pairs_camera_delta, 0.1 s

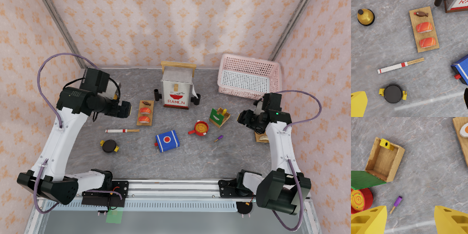R 323 23 888, -11 5 99, 90 44 8, 47. L -243 -38 777, 9 4 99, 98 18 -10, 93. Camera 939, 1 -50 -86

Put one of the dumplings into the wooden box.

R: position x=+27 y=+6 z=-2 rotation rx=-6.2 ry=+6.0 rz=+13.4 grip=+1 | L: rotation rx=-0.1 ry=+0.0 rz=+0.0
